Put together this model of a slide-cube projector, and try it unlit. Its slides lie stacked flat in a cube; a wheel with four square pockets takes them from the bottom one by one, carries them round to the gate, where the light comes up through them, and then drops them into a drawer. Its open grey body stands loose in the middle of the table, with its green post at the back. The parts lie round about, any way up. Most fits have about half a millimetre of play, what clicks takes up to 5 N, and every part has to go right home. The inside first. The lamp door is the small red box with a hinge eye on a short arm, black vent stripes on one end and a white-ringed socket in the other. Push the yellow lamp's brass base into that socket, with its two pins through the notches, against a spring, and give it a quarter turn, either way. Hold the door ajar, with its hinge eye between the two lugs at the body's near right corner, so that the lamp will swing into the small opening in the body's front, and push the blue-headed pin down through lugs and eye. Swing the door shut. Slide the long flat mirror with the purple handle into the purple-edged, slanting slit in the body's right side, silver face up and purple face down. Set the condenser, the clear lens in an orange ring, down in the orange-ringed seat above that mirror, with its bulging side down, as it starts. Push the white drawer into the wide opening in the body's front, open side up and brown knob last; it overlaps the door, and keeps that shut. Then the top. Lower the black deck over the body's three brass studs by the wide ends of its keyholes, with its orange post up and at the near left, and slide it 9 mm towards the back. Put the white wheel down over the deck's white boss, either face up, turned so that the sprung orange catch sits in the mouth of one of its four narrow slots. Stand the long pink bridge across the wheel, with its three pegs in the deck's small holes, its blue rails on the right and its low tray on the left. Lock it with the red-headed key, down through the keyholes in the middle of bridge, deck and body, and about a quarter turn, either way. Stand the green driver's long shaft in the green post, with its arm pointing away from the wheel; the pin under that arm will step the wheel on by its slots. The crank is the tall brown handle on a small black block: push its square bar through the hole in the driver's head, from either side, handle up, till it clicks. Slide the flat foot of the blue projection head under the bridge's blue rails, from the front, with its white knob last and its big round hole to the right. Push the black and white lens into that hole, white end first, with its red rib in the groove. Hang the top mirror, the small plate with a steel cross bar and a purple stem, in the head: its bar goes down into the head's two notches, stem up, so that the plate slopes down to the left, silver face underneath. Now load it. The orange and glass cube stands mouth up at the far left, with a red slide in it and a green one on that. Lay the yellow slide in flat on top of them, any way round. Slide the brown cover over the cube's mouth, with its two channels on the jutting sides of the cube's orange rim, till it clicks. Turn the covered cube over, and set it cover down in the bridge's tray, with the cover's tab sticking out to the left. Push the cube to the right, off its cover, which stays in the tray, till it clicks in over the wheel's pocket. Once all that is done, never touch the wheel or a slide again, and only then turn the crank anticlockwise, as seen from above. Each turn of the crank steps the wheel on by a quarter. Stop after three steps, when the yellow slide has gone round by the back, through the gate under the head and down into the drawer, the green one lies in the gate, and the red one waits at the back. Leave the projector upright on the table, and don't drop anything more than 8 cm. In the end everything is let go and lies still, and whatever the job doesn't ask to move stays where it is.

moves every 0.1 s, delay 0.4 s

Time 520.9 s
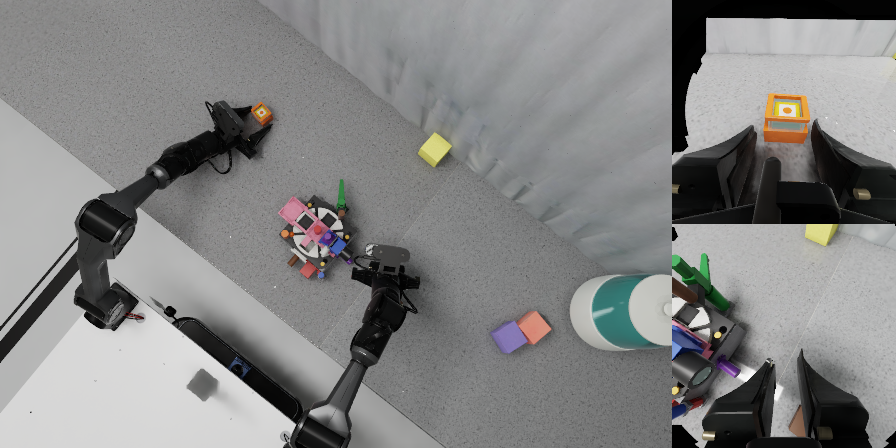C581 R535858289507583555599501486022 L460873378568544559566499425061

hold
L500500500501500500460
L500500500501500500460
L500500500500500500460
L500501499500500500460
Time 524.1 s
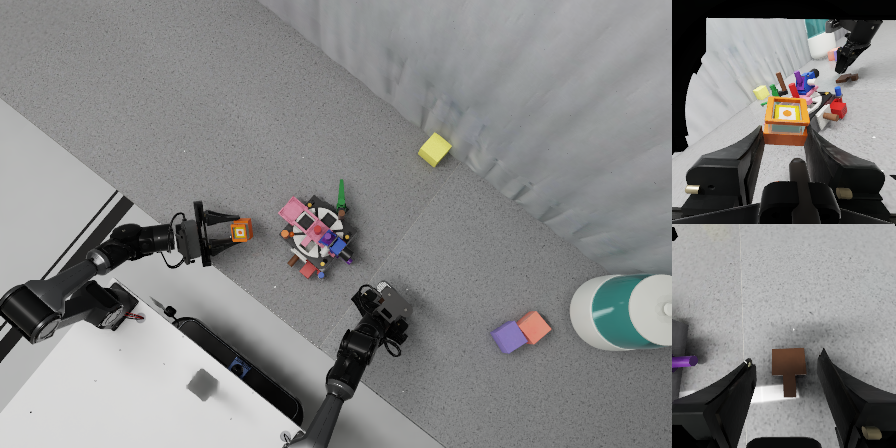C581 R538866265536583543574504432064 L454844297598515513504548412043

L503514503496499501490
L504512506494499502490
L504512506493499503490
L504512507493499503490
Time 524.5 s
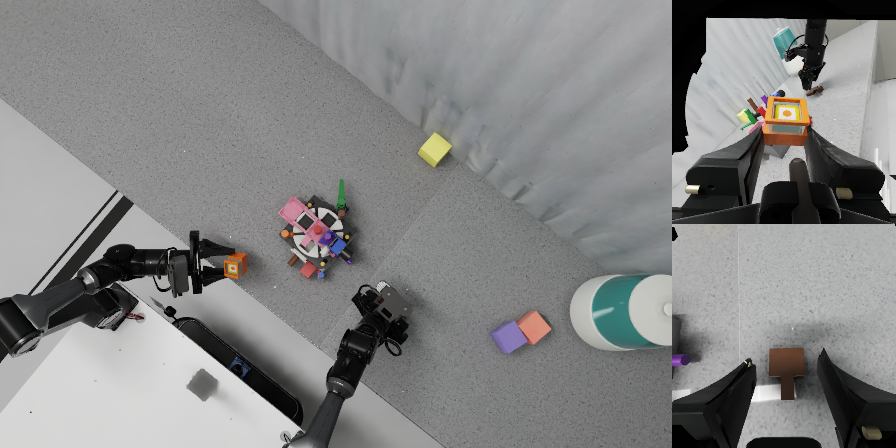C581 R539868264536583543574502433064 L451844284600509503497557418043

L504512507493498503490
L504510506495499502490
L503505504497499501490
L502501503
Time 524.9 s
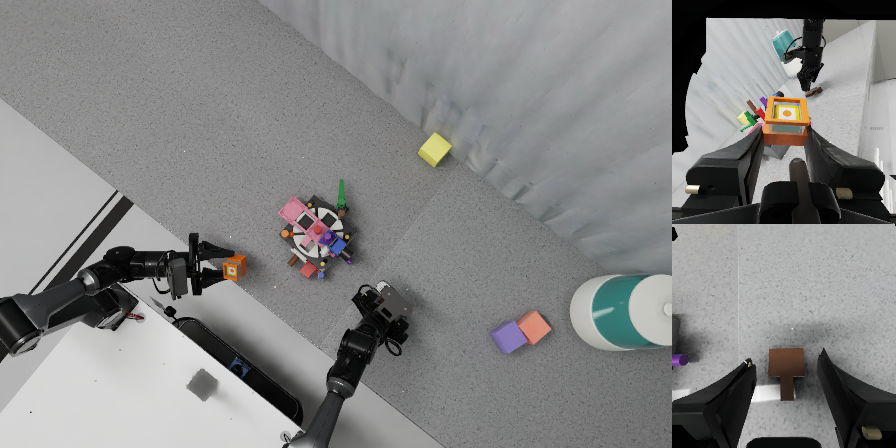C581 R539868264536583543575501433064 L451844283600509503497556417043

L501499502
L501498502
L501498501
hold
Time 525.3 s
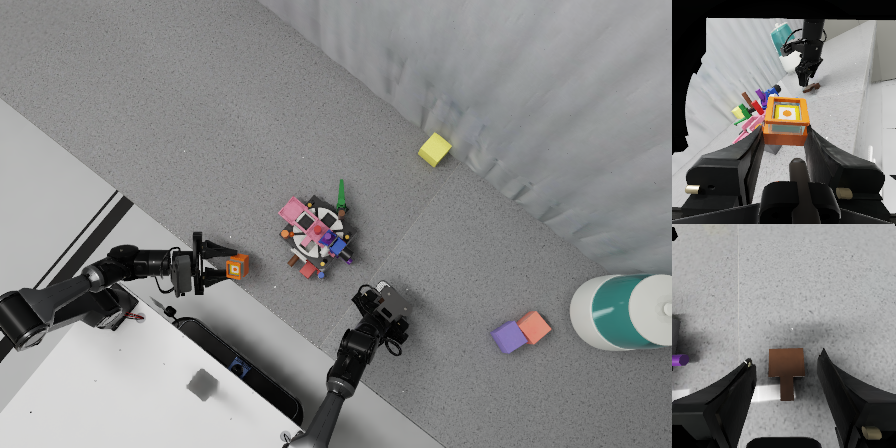C581 R539868264536583543575501433064 L452847284599512503496552415043

hold
hold
hold
R501504502
